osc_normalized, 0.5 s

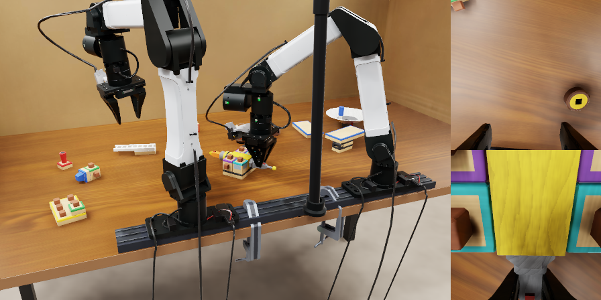R 188 7 44, -1 -2 -100, 63 -78 0, 16. L 254 344 195, 7 -10 -99, 25 -96 12, 48. Camera -722 420 517, 87 -30 -40, -33 -95 -1

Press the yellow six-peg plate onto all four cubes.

[0.006, 0.007, 0.000, 0.001, -0.002, 0.002, 0.25, 0.000, 0.000, 0.000, 0.000, 0.000, 0.000, -0.11]
